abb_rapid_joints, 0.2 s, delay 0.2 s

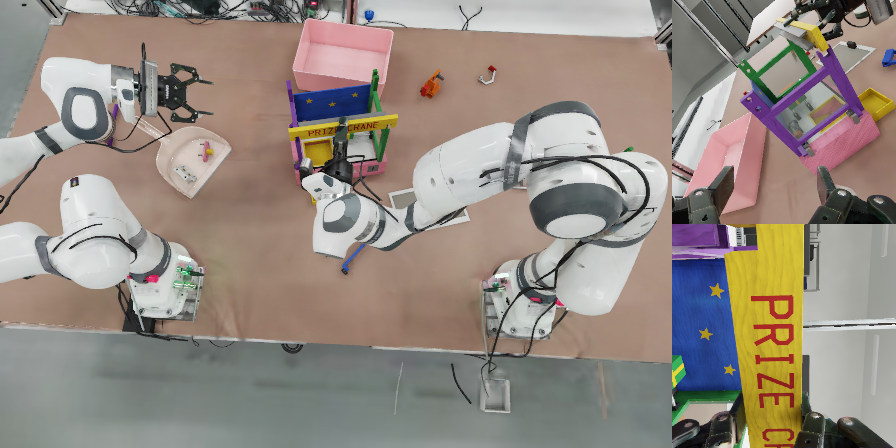R joints 65 25 20 -118 -98 85 53, 338 14 284, 100 -6 -1, 1 0 100, 42. L joints 113 81 -95 -163 33 148 98, 399 371 291, 22 -87 -44, -83 8 -55, 68. Camera -207 10 1090, 32 1 -95, 5 -100 1
T_ROB_R: MoveAbsJ [64.8,25.3,19.6,-118.0,-98.2,85.4,53.1], vmax, fine, tool0;
T_ROB_R: g_MoveTo 42.5;
T_ROB_L: MoveAbsJ [113.2,80.7,-94.7,-163.0,32.8,148.2,97.9], vmax, fine, tool0;
T_ROB_L: g_MoveTo 68.2;

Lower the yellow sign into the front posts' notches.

T_ROB_R: MoveAbsJ [65.0,26.6,19.5,-117.2,-98.3,85.1,53.6], vmax, fine, tool0;
T_ROB_R: g_MoveTo 1.6;
T_ROB_L: g_MoveTo 68.8;
